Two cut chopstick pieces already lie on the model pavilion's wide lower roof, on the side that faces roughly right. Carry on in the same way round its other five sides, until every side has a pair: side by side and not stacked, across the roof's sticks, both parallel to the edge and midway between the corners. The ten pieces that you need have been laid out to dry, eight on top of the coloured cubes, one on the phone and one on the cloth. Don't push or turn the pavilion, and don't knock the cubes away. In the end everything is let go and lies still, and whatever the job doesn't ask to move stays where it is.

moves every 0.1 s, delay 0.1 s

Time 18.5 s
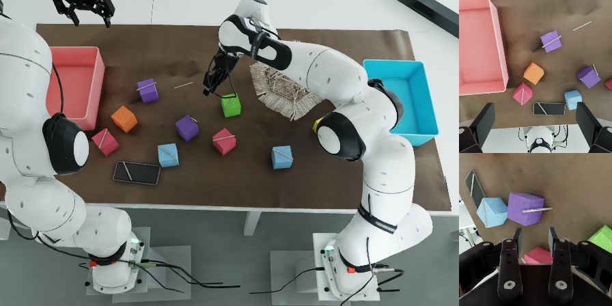C567 R481759416455582464554557562037e575678342 L402694430501600496600498491088e399655318

R505501495495526489500
R505501494495526490500
R504502494495526490500
R504502494495526491500
R504503494495526491500
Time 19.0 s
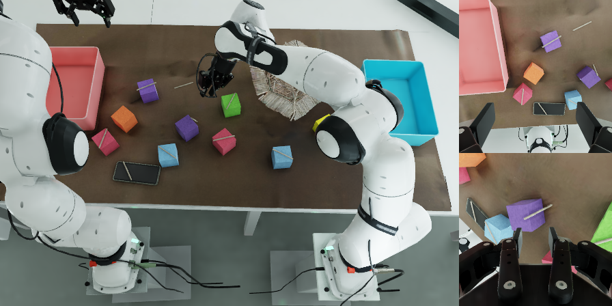C567 R479761415456584468579554531037e574676339 L402694430501600496600498491088e399655318

R503504494495526491500
R503504494495526491500
R502505494495526491500
R501505494495526492500
R501505494495526492500
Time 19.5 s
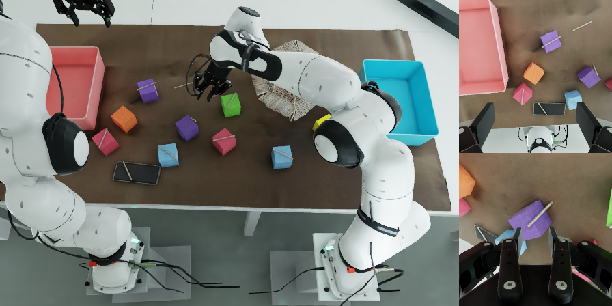C567 R476764413456585472589545497037e572675337 L402694430501600496600498491088e399655318

R502505495495526492500
R502505495495526493500
R502505495496525493500
R503505495496524494500
R503505495496524494500
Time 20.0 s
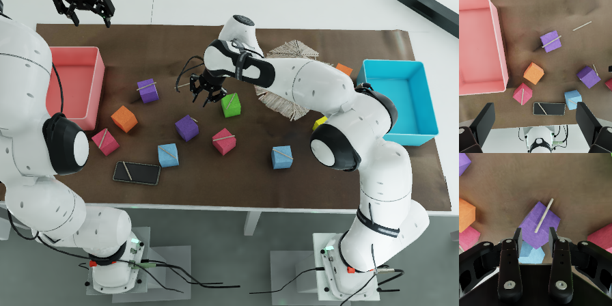C567 R472768411456586475588536468037e569675336 L402694430501600496600498491088e399655318

R503505496497523494500
R504505496497522494500
R504506496497521495500
R504506497497521496500
R504507498498520496500
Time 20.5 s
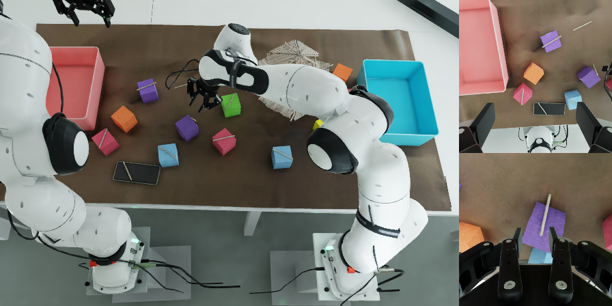C567 R469773408456587479576524440037e567675334 L402694430501600496600498491088e399655318

R505508499498519496500
R504510499498518496500
R504512499499517497500
R504516501500515497500
R505518502501512498500
